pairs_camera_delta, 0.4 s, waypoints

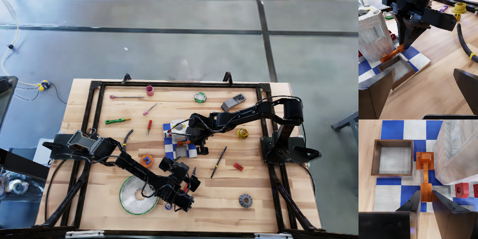R 61 106 1048, -49 43 76, -12 -90 43, 13. L 32 199 963, 46 -46 76, 82 54 -17, 79. Camera 1024, 1 -42 -91

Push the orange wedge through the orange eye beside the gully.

R: position x=-9 y=+1 z=-1 rotation rx=-0.1 ry=+0.0 rz=+0.2 grip=-13 | L: position x=+0 y=+0 z=+0 grip=+1
